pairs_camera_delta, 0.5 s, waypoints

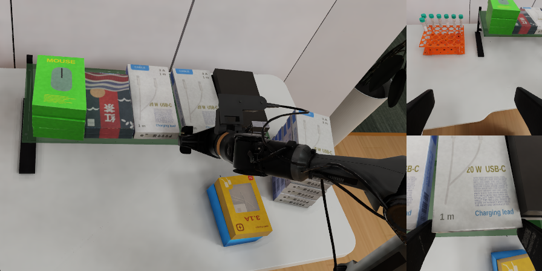R 9 3 920, -32 -12 94, 94 3 33, 99. L -312 173 526, -24 -38 89, 96 2 27, 100. Camera 859, 29 -58 -76

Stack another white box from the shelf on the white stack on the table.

R: position x=-2 y=-1 z=+0 rotation rx=+0.2 ry=-0.6 rz=-0.6 grip=+1 | L: position x=+0 y=+0 z=+0 rotation rx=+0.0 ry=+0.1 rz=+0.0
